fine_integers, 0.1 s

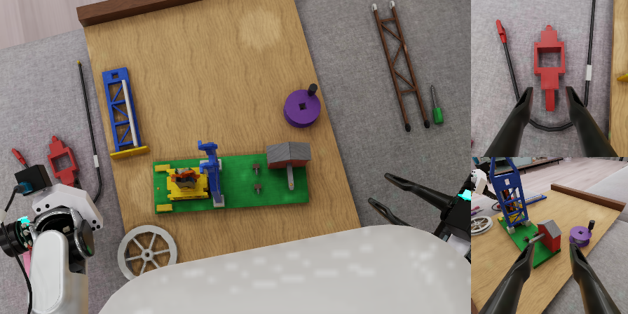R 207 -183 152, 71 66 -25, 68 -73 0, 33. L 315 245 32, 64 11 -76, 20 -98 4, 30. Camera 163 17 781, 19 -4 -98, -20 -98 0
20681,-18332,15228,-20291,-8007,-15706,3252,31543,24537,3156,-28939,-3172,-10764,3034

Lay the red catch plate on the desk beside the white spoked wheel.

20670,-18319,15217,-20277,-7978,-15713,3231,31455,24626,2974,-29007,-3272,-10594,3134
